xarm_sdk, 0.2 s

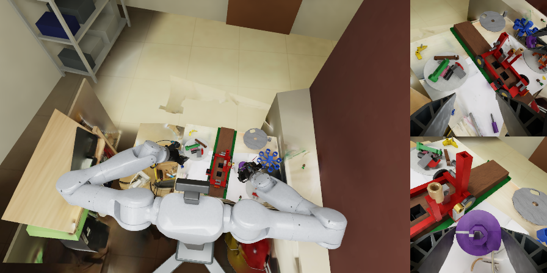R 353 -232 119, 65 30 -70, 60 -77 22, 52. L 335 90 212, 37 -53 -76, -64 -74 21, 51. Camera -155 -47 1355, 48 3 -88, 10 -99 2
right.set_servo_cartesian([353.1, -232.2, 119.3, 162.6, -42.8, 49.7])
right.set_gripper_position(531)
left.set_servo_cartesian([335.4, 89.9, 211.8, 164.6, -37.6, -31.1])
left.set_gripper_position(523)

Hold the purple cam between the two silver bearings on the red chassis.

right.set_servo_cartesian([352.5, -228.2, 125.2, 160.8, -44.9, 52.0])
right.set_gripper_position(106)
left.set_servo_cartesian([335.3, 75.5, 215.0, 163.6, -38.4, -31.9])
left.set_gripper_position(512)
